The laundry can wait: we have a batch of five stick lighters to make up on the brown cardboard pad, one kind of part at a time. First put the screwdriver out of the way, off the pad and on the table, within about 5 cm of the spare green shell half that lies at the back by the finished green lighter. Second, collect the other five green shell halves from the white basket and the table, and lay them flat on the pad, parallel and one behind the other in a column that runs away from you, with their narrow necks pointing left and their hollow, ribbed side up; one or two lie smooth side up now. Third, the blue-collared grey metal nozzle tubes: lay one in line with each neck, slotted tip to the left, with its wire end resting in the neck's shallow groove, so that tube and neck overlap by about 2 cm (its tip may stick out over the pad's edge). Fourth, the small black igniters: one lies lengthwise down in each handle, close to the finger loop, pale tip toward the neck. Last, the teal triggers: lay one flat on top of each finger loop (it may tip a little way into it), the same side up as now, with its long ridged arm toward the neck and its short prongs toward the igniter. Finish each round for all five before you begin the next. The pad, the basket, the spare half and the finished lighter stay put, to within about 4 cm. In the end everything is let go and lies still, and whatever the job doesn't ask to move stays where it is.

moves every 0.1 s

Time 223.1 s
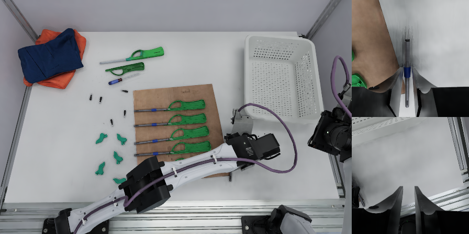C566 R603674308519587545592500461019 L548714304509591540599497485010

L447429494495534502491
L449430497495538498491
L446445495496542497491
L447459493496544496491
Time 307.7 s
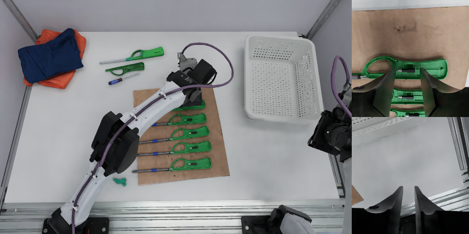C566 R603674308519587545592500461019 L514713357503589546600494506034

L501503499
L501503499
L500503499
L500500499
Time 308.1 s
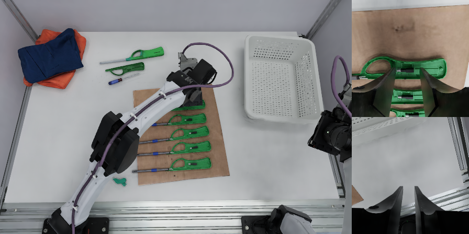C566 R603674308519587545592500461019 L515713357504589546600494504034

L499498499
L499492499
L500488499
L500481499
L500476500
L499475499
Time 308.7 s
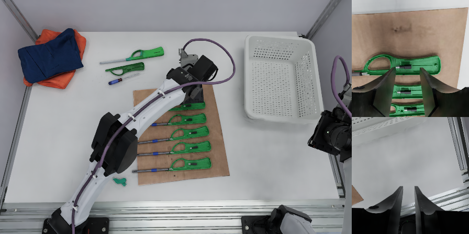C566 R603674308519587545592500461019 L515708358505588547600492504034

L497478497
L494484493497502503500
L492490490497503504500
L484499482495508506500
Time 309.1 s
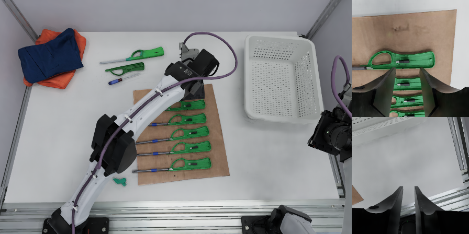C566 R603674308519587545592500461019 L515703357505588547600493502034

L479499475494512508500
L472496467494518508500
L472485467496522506500
L469482464497527505500
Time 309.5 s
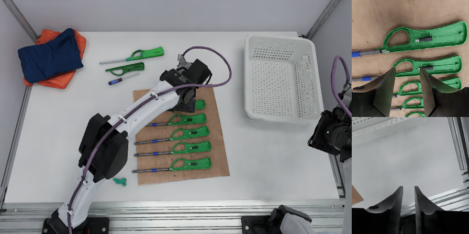C566 R603674308519587545592500461019 L505706345502593536599503486034

L468483463498531504500
L464489458497535504500
L461495454496538505500
L459497450495542505500
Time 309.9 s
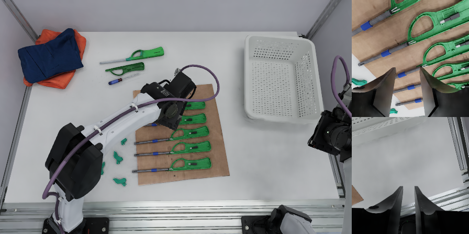C566 R603674308519587545592500461019 L492704329507596528589507456034

L457498448495544504500
L455499445495547503504
L454499443495548502500
L454500442495548501500
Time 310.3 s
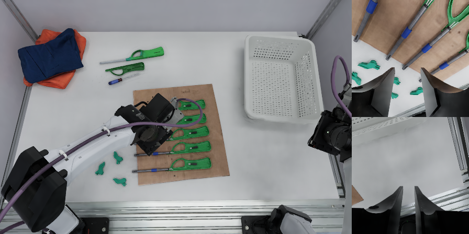C566 R603674308519587545592500461019 L476704311512598517563506422037

L453502441495548500500
L455505443495546498500
L456507444495544498500
L464511452494538498500
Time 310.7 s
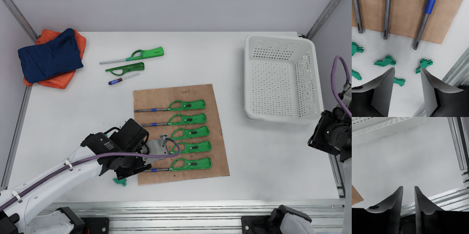C566 R603674308519587545592500461019 L462704294520598509525504403037

L469515457494533499500
L482518471493523500500
L491519482493515501500
L498513490494508501500
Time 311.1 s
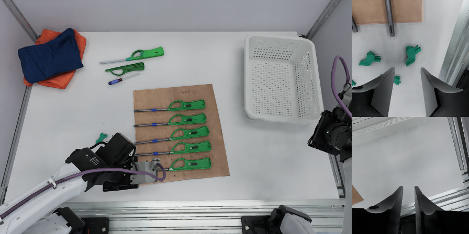C566 R603674308519587545592500461019 L456708287522597503504503400037

L501509493495504501500
L500508493495502501500
L500507493494501501500
L499507492494501501500
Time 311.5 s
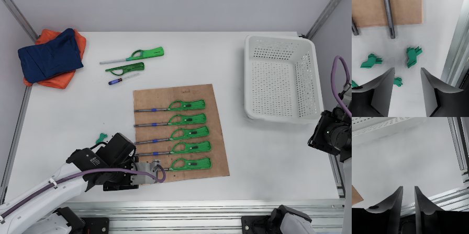C566 R603674308519587545592500461019 L457708287523597503501503400037

L499507492494501501500
L499506492495501501500
L499503494496500501500
L499501496
